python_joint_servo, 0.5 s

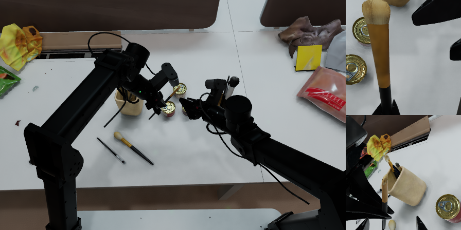R joints 28 87 46 27 -21 39, 373 -36 189, 62 75 -24, 42 -57 -71, 40. L joints -25 119 112 -68 29 36, 379 35 159, -2 -55 -84, -90 -35 26, 6. Camera -10 7 849, 45 0 -89, -1 -100 0
right.servo_j([0.482, 1.523, 0.800, 0.477, -0.359, 0.681])
right.gripper.move(0.040)
left.servo_j([-0.438, 2.077, 1.961, -1.186, 0.501, 0.624])
left.gripper.move(0.006)

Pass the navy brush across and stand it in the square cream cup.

right.servo_j([0.499, 1.656, 0.837, 0.695, -0.386, 0.779])
right.gripper.move(0.042)
left.servo_j([-0.424, 2.109, 2.010, -1.227, 0.567, 0.723])
left.gripper.move(0.000)
